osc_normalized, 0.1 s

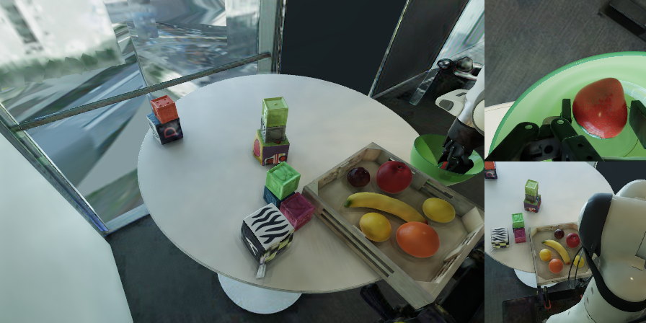R 375 -252 27, -8 -12 -99, -55 83 -6, 52. Camera 324 438 505, 58 -38 -72, -55 -83 -1

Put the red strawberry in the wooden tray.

[0.000, 0.000, 0.000, 0.000, 0.000, 0.000, -0.17]
